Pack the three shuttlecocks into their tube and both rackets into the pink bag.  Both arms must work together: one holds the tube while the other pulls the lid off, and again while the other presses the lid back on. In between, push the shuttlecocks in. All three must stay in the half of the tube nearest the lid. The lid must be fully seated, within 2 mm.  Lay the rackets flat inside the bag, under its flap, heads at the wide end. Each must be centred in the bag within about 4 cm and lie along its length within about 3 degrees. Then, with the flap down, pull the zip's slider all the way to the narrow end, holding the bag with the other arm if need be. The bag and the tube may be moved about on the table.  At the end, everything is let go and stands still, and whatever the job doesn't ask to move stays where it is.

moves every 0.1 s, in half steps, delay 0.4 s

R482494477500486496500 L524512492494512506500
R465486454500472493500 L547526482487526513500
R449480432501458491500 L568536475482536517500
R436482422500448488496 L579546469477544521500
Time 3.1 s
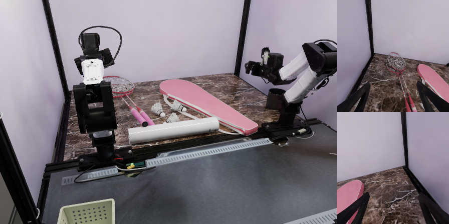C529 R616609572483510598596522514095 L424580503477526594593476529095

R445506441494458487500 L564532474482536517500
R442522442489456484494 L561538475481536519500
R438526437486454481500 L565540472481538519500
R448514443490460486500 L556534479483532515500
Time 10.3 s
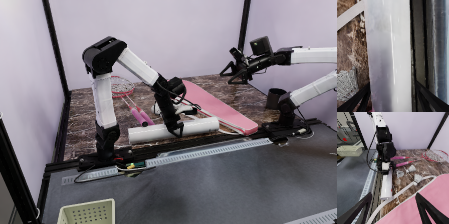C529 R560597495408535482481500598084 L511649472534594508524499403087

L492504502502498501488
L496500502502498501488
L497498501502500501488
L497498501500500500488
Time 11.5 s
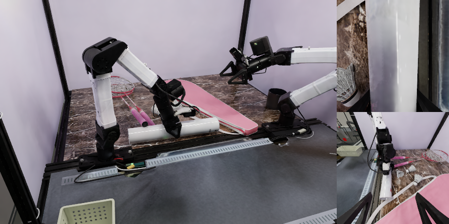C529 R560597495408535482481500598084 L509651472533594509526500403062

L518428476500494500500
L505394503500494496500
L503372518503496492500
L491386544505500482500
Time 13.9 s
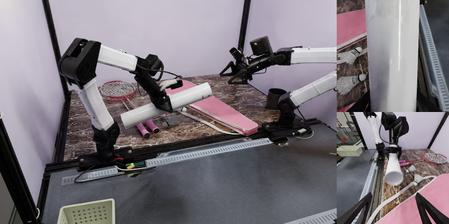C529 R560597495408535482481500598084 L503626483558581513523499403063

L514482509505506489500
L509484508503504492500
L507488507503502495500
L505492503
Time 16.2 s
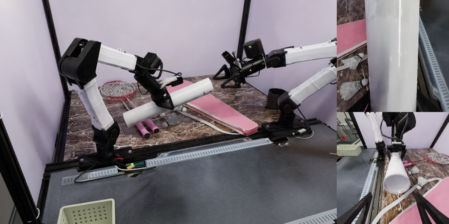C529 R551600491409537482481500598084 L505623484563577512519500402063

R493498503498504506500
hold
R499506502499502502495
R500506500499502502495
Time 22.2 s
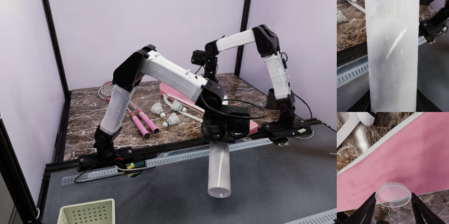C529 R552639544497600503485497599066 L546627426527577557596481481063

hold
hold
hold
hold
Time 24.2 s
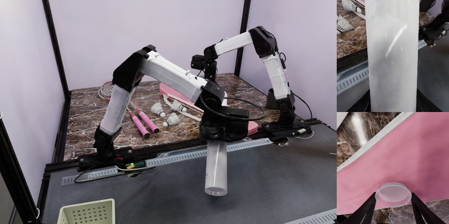C529 R553645543500600501484499599066 L544626427526573563596483480063

R508512495
R508510495
R506474499
R503436499
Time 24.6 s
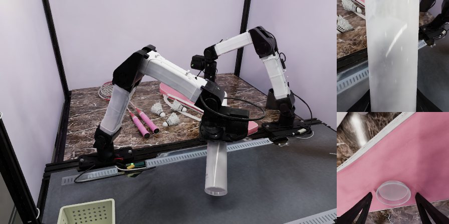C529 R553645543499600502483498599084 L544626427526573563596483480063

R478410479500494504500
R453390458498488511500
R438412437496482514500
R433438419493478515500
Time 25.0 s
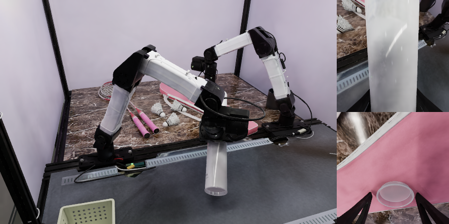C529 R554646542501600500483500599084 L544626427526574563596483480063

R435460416490478515500
R452468441493486512500
R446470447493486515500
R438474444492486516500
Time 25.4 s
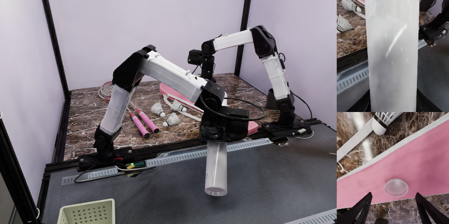C529 R547637538498600501477499597084 L544626427526574562596483480063

R426480434491482518500
R438482444493486515500
R435484442492484516500
R429480443493484519500
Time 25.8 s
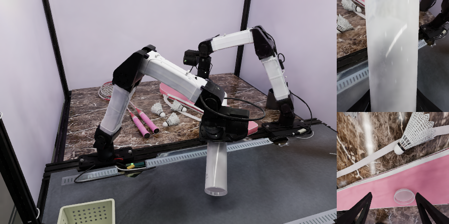C529 R541635529494600498468500595084 L544626427526574562596483480063

R415478436493482522500
R427478447493486519500
R428480442493484519496
R433480445493484519500
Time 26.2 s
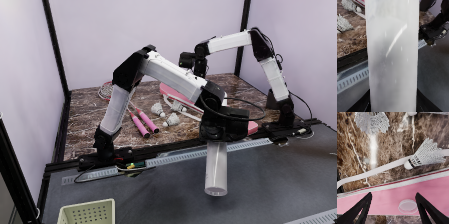C529 R534636521492599494460502592084 L544626427526574562596483480063

R428478445493484519500
R429478443493484519500
R446476459492488516500
R455476467493490515500
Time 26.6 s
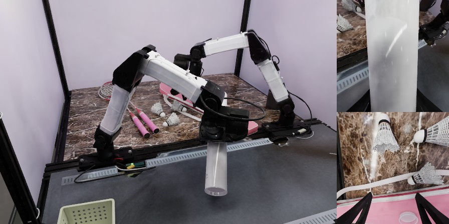C529 R526636513487599491453502588083 L544626427526574562596483480063

R461476473493492515500
R459476472495492516500
R461478468494492513500
R461476468494492513500
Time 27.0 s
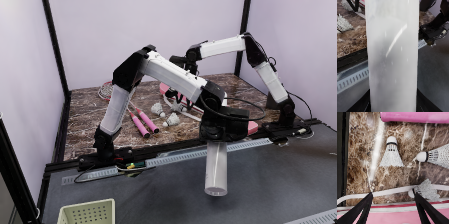C529 R519637506484598488447502584081 L544626427526574562596483480063

R462474471494492513500
R466476471494492513500
R468476472494492513500
R470476476495494511500
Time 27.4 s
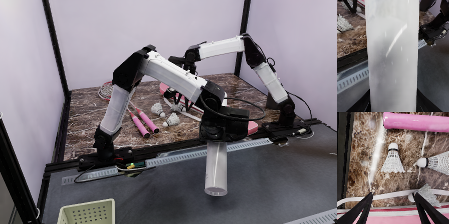C529 R516637504482598487444501583081 L544626427526574562596483480063

R472476480495494511500
R475474484495496511500
R481476485496496510500
R481474485496498510500
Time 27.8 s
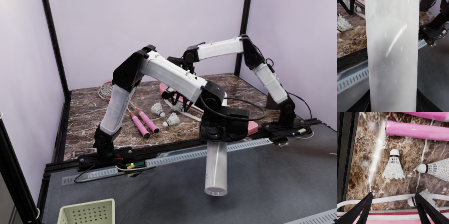C529 R514637502481597486442501582081 L544626427526574562596483480063

R481474485496498510500
R482478487496498510500
R489486491497498505500
R495492497
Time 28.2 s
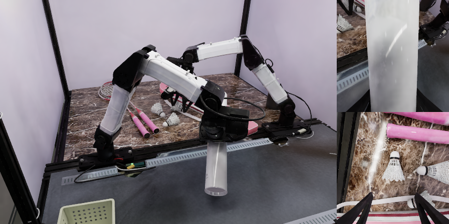C529 R513637501481597485442501581081 L544626427526574562596483480063

R497494501
hold
R503504502
R503504502
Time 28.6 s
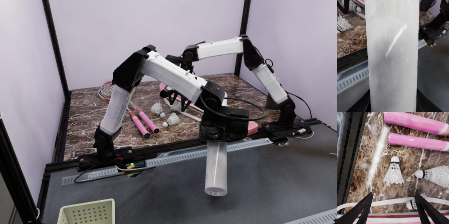C529 R511634499478596484440500580081 L544626427526574562596483480063

R503504502
R503504502
R503504502
R504504500
R503504502
R503502502
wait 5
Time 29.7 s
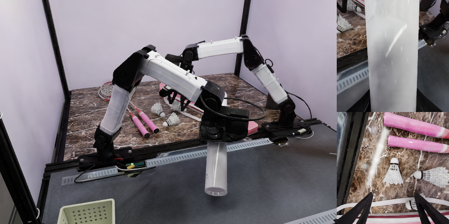C529 R510634499477596483440500580081 L544626427526574562596483480063

R494522494502508501500
R487546487502514501500
R480570483502514501500
R474582481502510501500
R469584482503508502500
R470584488503506502500
R479558492503506502500
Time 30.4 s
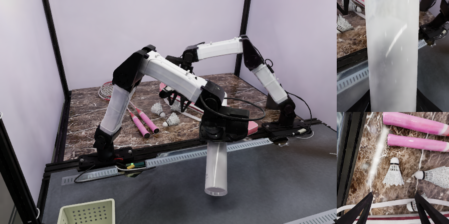C529 R510636499478596483442500582081 L544626427526574562596483480063

R486534496502504504500
R490512496502504504495
R494506498502504504495
R497506498502504504494
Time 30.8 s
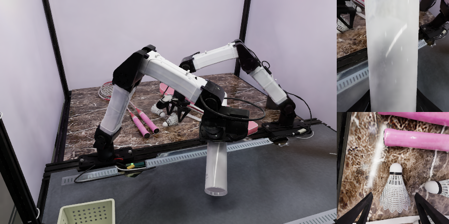C529 R508647496478596484444501583081 L544626427526574562596483480063

R498506496503504502494
R499504497502502501494
R497494498502502504494
R496492500501500503494
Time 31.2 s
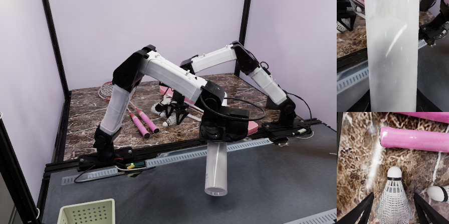C529 R506650496478596484444501583076 L544626427526574562596483480063

R499492502501502503494
R497488501501500503494
R497488501501500503494
R500488500501500503494
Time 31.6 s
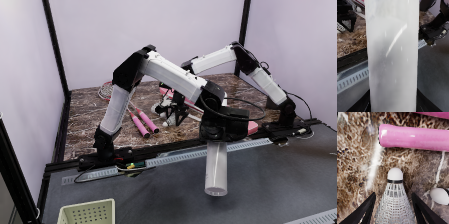C529 R506652496478596485445500584068 L544626427526574562596483480063

R500490500499500502494
R500490500499500502494
R498488499499500502494
R498488499499500502494
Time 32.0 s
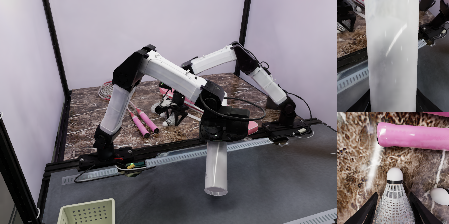C529 R506653496477596485445500584060 L544626427526574562596483480063

R499490502500500500494
R500494500500500500494
R500498500500500500494
R500498500500500500495
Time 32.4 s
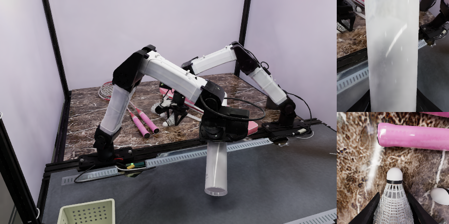C529 R506652496477596485445500584053 L544626427526574562596483480063

R500498500500500500495
R500464500500500500507
R503430499
R519394500504488505500
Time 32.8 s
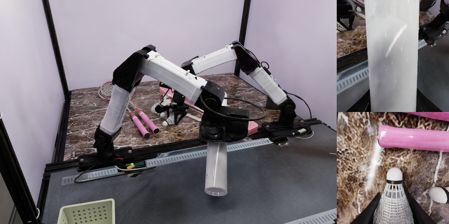C529 R506652496476596486445499584050 L544626427526574562596483480063

R536372499510478511500
R563384497514464511500
R578410497519456512500
R588448499522450507500
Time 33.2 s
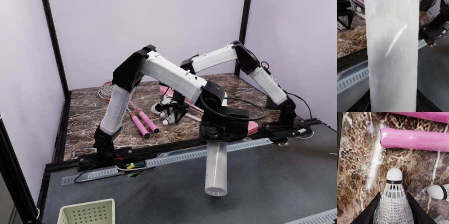C529 R506648496477596485445500584050 L544626427526574562596483480063

R588470499525448506500
R580472501526446507500
R574464502526446512500
R568454505525444516500
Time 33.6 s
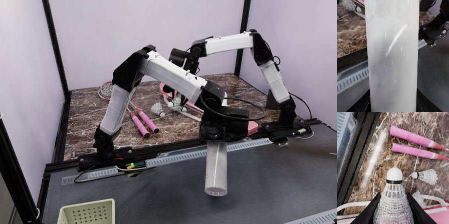C529 R513625495468594487436489576050 L544626427526574562596483480063

R569454506526444514500
R569458506526446514500
R572464506526446512500
R577470506526446507500
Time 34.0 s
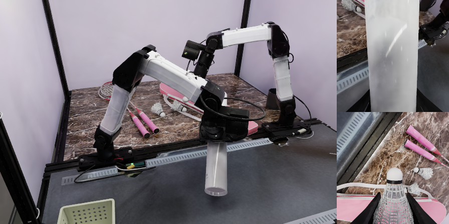C529 R527617494466593489421478557050 L544626427526574562596483480063

R577470509525448506500
R578470507525448506500
R579472503523448505500
R556496490517458499500
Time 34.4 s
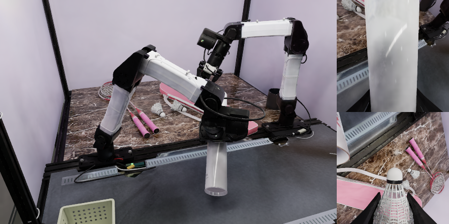C529 R538605493457590490413462532050 L544626427526574562596483480063

R531518482509470494500
R508540479503482488500
R497548479500488486500
R494544475499490487500
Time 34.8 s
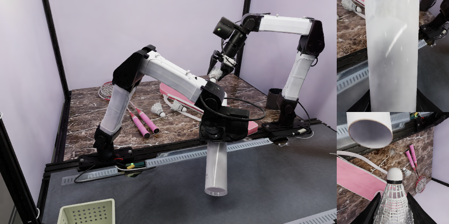C529 R549594494450586492413451507050 L544626427526574562596483480063

R493542477499492490500
R494540480499494490500
R492536486501498491500
R490528494
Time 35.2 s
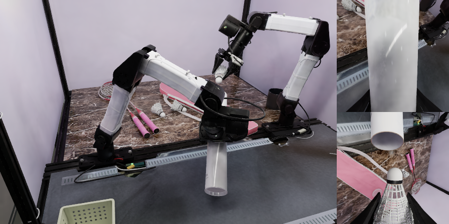C529 R553593492450586491413450498050 L544626427526574562596483480063

R488526500
R488526504
R488526504
R489526502
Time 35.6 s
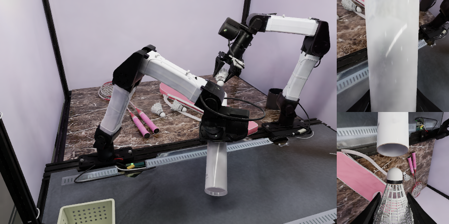C529 R553595488453587489412452495050 L544626427526574562596483480063

R489524502
R487518501
R490514501
R493508500
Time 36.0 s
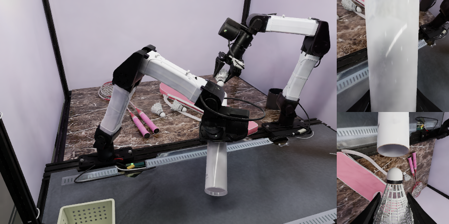C529 R553596488453588489412452495050 L544626427526574562596483480063

hold
hold
hold
hold
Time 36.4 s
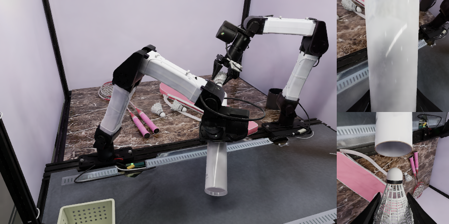C529 R552598488455589490411454496050 L544626427526574562596483480063

R500508481499502494500
R499516461496504491500
R497524446496506488500
R498526444497508486500
R497524453498510489500
R495520459499510494500
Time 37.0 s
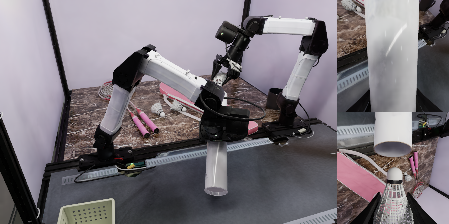C529 R552599487455589490411454495050 L544626427526574562596483480063

R495518463499510497500
R492516464500508500500
R492512479500506500500
R493508493
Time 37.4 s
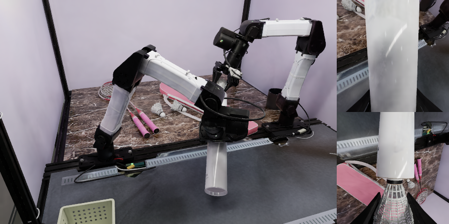C529 R551603477461591488408460496050 L544626427526574562596483480063

R495504504500506500525
R497500505500504500525
R498500503500502500518
R498502503
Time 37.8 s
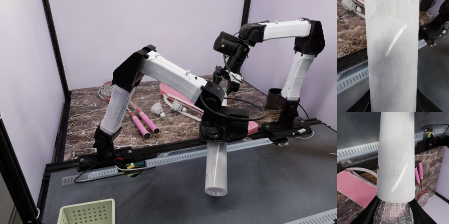C529 R551605471461592488408461497050 L544626427526574562596483480063

hold
hold
hold
R505490529
